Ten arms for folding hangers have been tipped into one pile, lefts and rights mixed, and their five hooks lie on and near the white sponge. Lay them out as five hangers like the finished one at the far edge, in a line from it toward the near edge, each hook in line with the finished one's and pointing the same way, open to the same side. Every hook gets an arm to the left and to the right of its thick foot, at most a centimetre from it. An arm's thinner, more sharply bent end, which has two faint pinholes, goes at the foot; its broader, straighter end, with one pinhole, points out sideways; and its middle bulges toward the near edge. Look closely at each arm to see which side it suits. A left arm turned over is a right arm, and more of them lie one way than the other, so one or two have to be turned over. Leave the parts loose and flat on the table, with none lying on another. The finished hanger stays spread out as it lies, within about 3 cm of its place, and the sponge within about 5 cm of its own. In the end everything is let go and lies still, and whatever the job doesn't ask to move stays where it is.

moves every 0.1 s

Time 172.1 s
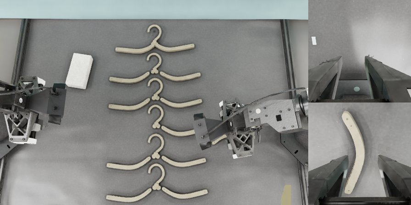C574 R556700284499600501482499598033 L436675289517599501497501400025

R502518497
R501515497
R501512497
R503508497
R503505497
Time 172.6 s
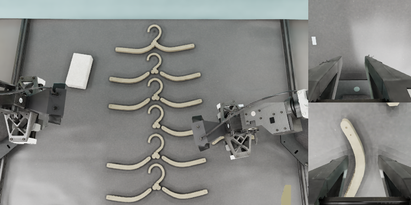C574 R556704284499600501482499598033 L436675289517599501497501400025

R503503497
R503503497
R504503498
R504503497
R502502498
R501501499
hold
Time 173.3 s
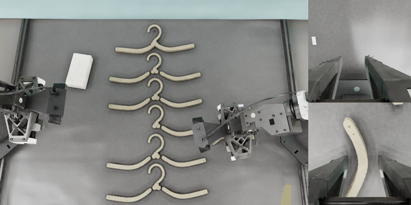C574 R556705283500600501481499598033 L436675289517599501497501400025

hold
hold
R501500500500500499466
R500500500500500500466
R500500500500500500481
R500500500500500500491
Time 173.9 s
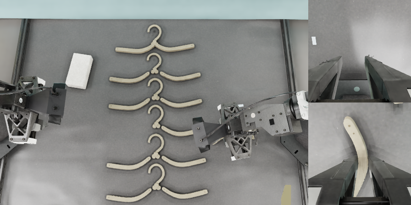C574 R556705283500600501481499598010 L436675289517599501497501400025

R500500500500500500491
R500500500500500500491
R500491500
R499482500
R494477500500504501491
R487475499500509502491
R474480499500525503491
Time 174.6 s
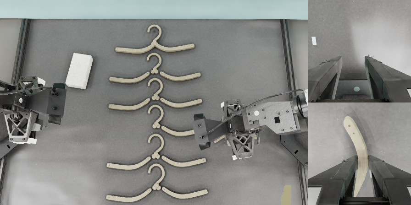C574 R556699283503600502491498600010 L436675289517599501497501400025

R463484499500538503491
R453489500500550503491
R448493501500558502491
R445495502500561503491
R443495502500562503491
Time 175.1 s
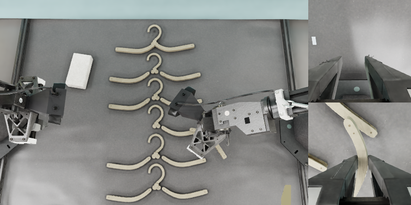C574 R538697281502600501569497572010 L436675289517599501497501400025

R444494504500562503491
R444494504500563503491
R444493505500562503491
R444492505500562503491
R444492505500562503491
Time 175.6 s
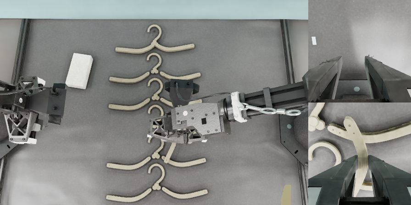C574 R516697280502600501598498480010 L436675289517599501497501400025

R445492505500562502491
R445491505500562502491
R445490506500561503491
R452493506500552503491
R458495506501544503491
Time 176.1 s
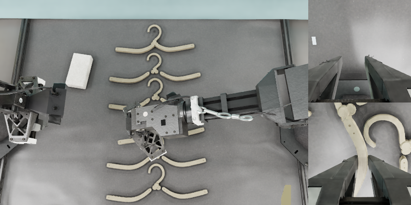C574 R496698279502600500548499412010 L436675289517599501497501400025

R471498506500528503491
R481500506500515503491
R488499506500506503491
R491499506500503503491
R492496506500502503491
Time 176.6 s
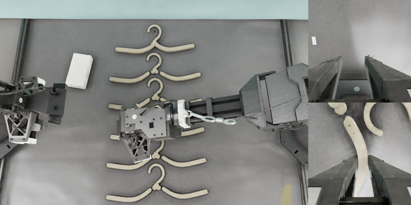C574 R490703279503600501525500403010 L436675289517599501497501400025

R493494506500502503491
R493492507500502503491
R493490506500501503491
R494489507
R493489507500501503491
R493488507500502503491
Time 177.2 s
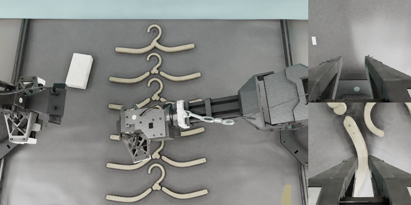C574 R490704280503600501524500403010 L436675289517599501497501400025

R494488507500501503491
R495490505
R495490502
R497496500
R501503500
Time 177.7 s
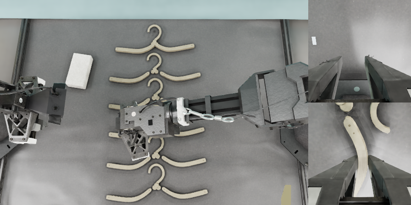C574 R488703281501600500523500403010 L436675289517599501497501400025

R501504500
R503503500
R504502500
R505502499
R505502500
R504502500
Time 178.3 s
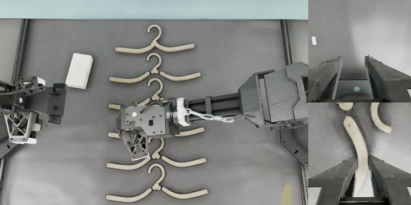C574 R488704281500600500523500403010 L436675289517599501497501400025

R503500501
R502500499
hold
hold
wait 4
R500500500500500500517
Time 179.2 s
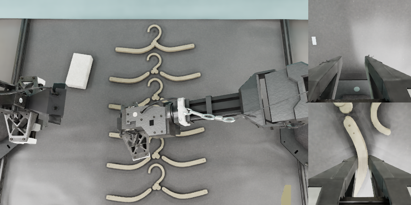C574 R489704281500600500523500403010 L436675289517599501497501400025

R500500500500500500517
R500500500500500500512
hold
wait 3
R500492500
R500484500
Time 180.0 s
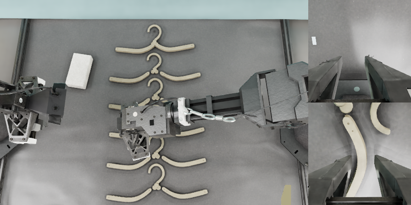C574 R489703281501600500523500403025 L436675289517599501497501400025

R504479500500496500500
R507478500500491501500
R521479500500477502500
R535483501500464502500
R546485502501453503500
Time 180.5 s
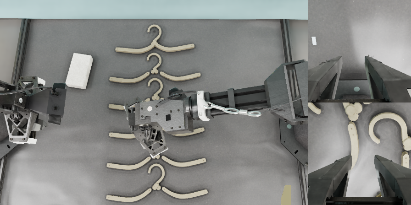C574 R498693281498600500556502417025 L436675289517599501497501400025

R553487502501447504500
R557489503502444504500
R559490503503444504500
R559491503504444503500
R559491504505444503500
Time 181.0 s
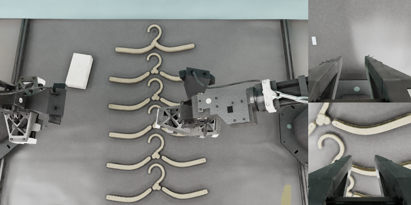C574 R521686282491600499598509485025 L436675289517599501497501400025

R559492503506444503500
R559493503507444503500
R559494503508444503500
R558494503508444503500
R558495504509446502500
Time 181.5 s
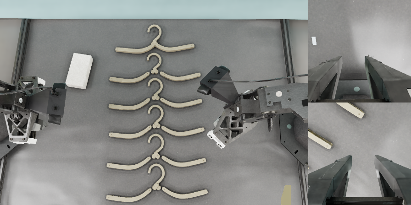C574 R550678285482598499562513577025 L436675289517599501497501400025

R557495504509447502500
R550496503509454501500
R543498502508462500500
R527503501505477498500
R515505501502489497500
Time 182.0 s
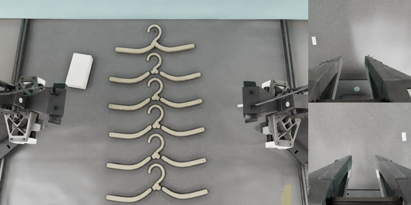C574 R568674286476597499506503600025 L436675289517599501497501400025

R506508500501496496500
R503508500500499496500
R501508500499499495500
R501508499499499495500
R500508500500500496500
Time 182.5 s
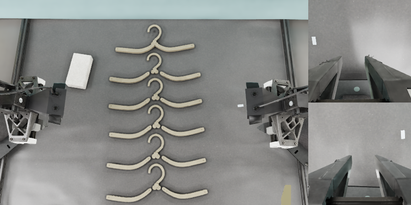C574 R569674287476597498503502600025 L436675289517599501497501400025

R499507500500500496500
R499506499500500497500
R499503499
hold
hold
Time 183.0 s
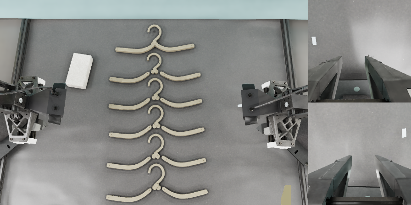C574 R569676287480598499504502600025 L436675289517599501497501400025

hold
hold
hold
hold
hold
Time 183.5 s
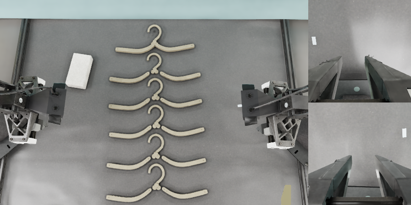C574 R569676286480598499504502600025 L436675289517599501497501400025

hold
hold
hold
hold
hold
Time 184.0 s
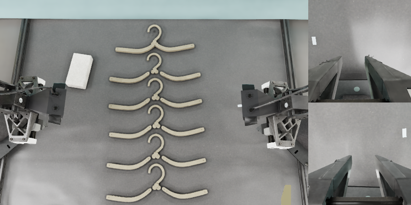C574 R569676286480598499504502600025 L436675289517599501497501400025

hold
hold
hold
hold
hold
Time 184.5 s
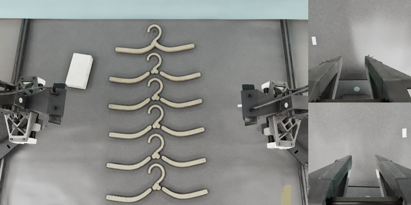C574 R569676286480598499504502600025 L436675289517599501497501400025

done
